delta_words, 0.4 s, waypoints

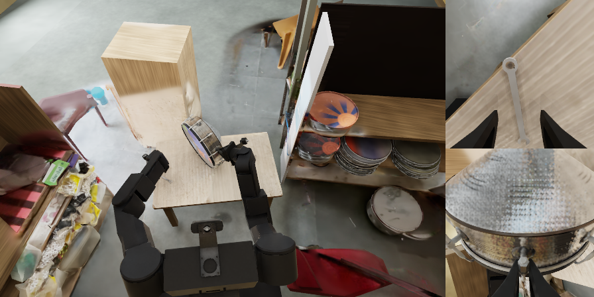R -34 1049 710, -73 46 50, 36 89 -29, 9. L -358 1253 698, -1 100 1, 62 0 78, 44. Camera 1281, -2 82 57, 100 2 0

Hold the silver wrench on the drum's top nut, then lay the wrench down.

R right 20 down 6 away 9 tipnear 3 cw 3 tipleft 3 close 9 L right 5 down 10 near 2 tipnear 1 tipright 1 open 1
